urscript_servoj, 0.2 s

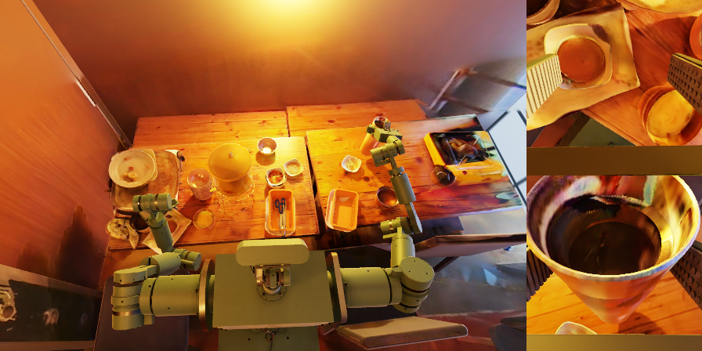R joints 154 -68 56 60 20 -64 -151, 769 -579 237, 78 -15 -61, -20 -98 -1, 76. L joints -111 -101 100 -135 18 141 -38, 387 443 142, 27 2 -96, 63 -76 16, 85. Camera -119 22 1366, 49 -1 -87, -4 -100 -1
servoj([2.6877, -1.1842, 0.9772, 1.0482, 0.3415, -1.1224, -2.6390]) # right
rq_move(28) # right
servoj([-1.9397, -1.7714, 1.7519, -2.3505, 0.3141, 2.4670, -0.6697]) # left
rq_move(0) # left

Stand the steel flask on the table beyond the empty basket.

servoj([2.6729, -1.1843, 0.9770, 0.9547, 0.3521, -1.0248, -2.6687]) # right
rq_move(60) # right
